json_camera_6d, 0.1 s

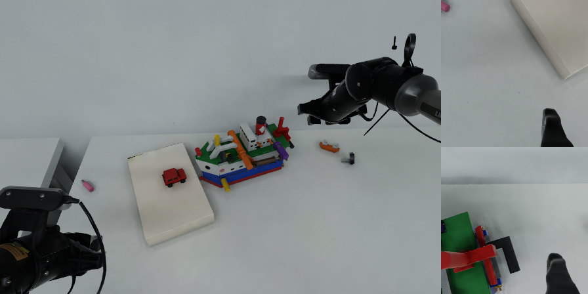R 238 -66 658, -3 22 98, 100 1 3, 36. L -215 149 430, 10 10 99, 99 7 -10, 33. Camera 585, -3 -68 -73
{"right": {"position": [0.238, -0.066, 0.658], "rotation": [-0.002, -0.977, 0.215, 0.999, 0.005, 0.033], "gripper": 0.036}, "left": {"position": [-0.215, 0.149, 0.430], "rotation": [0.082, -0.992, 0.094, 0.992, 0.073, -0.103], "gripper": 0.033}}

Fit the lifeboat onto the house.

{"right": {"position": [0.261, -0.047, 0.686], "rotation": [0.164, -0.965, 0.205, 0.982, 0.139, -0.128], "gripper": 0.036}, "left": {"position": [-0.215, 0.149, 0.430], "rotation": [0.083, -0.992, 0.094, 0.992, 0.073, -0.103], "gripper": 0.034}}
